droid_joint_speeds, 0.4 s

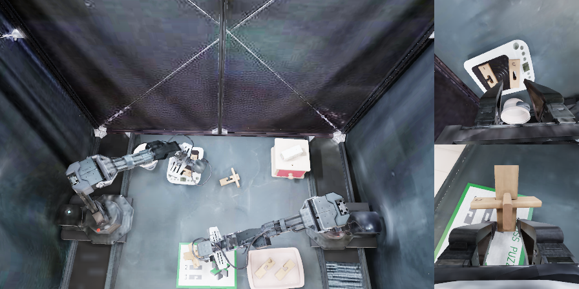R joints 13 21 18 1 4 -2, -132 65 65, -18 69 -70, 97 26 1, 28. L joints 36 10 20 -1 57 57, 226 165 75, 2 -4 -100, -93 37 -3, 49. Camera -222 7 1257, 43 0 -90, 2 -100 1

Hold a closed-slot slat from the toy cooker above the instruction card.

[0.00, 0.09, 0.15, -0.09, -0.51, 0.15, 1.00, 0.00, 0.02, -0.03, 0.02, 0.03, -0.01, 0.24]
